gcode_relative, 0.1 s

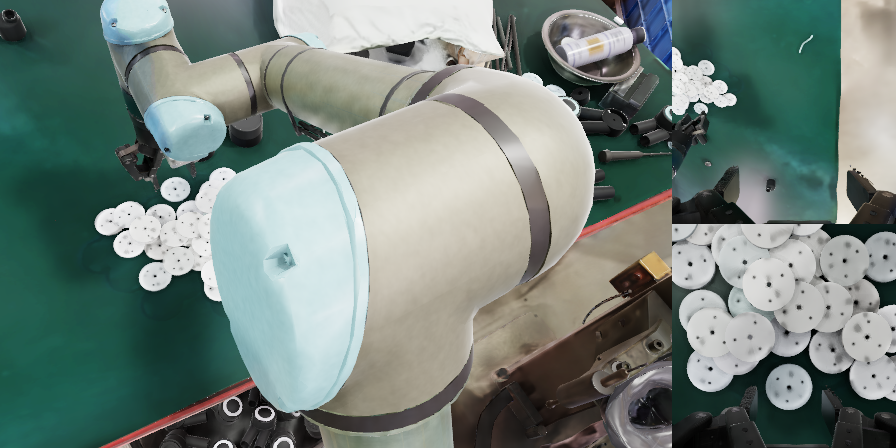R 606 21 45, 1 0 -100, -28 96 0, 56. L 372 322 447, 51 0 -86, -2 100 -1, 87. Camera 82 7 781, 44 -26 -86, -28 -95 14

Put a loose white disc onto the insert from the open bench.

T1 G91 G1 X-0.3 Y0.0 Z-11.3 A0.0 B0.0 C0.0 S56.0
